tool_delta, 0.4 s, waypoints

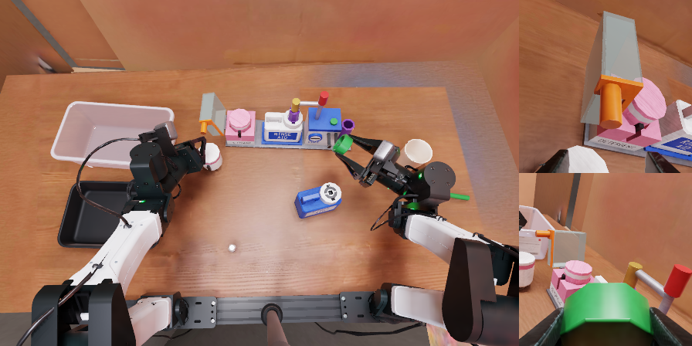R 191 591 285, -81 -2 59, 57 -26 78, 45. L -171 649 328, 30 44 85, 85 -52 -3, 42. Camera 801, -1 94 35, 100 1 0

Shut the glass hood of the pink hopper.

R499500500500500500455 L504502504500501500500
